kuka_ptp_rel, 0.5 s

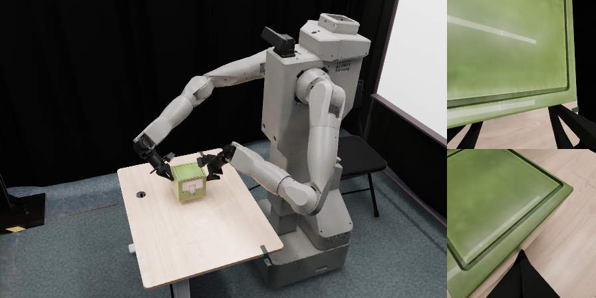R joints -68 -25 90 54 -30 25 86, 619 -39 112, -51 49 -71, 68 73 2, 0. L joints 30 40 -68 -118 103 8 -55, 457 -35 110, 52 -42 -75, -5 -88 46, 79. Camera 885 1440 1298, -28 -78 -56, -94 34 0

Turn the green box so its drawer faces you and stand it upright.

R: PTP_REL {A1 0.27, A2 -1.87, A3 -0.04, A4 2.88, A5 0.42, A6 -3.47, A7 -3.66}
L: PTP_REL {A1 0.92, A2 1.99, A3 -0.02, A4 0.20, A5 0.78, A6 4.01, A7 3.62}
L: GRIP(80.4)
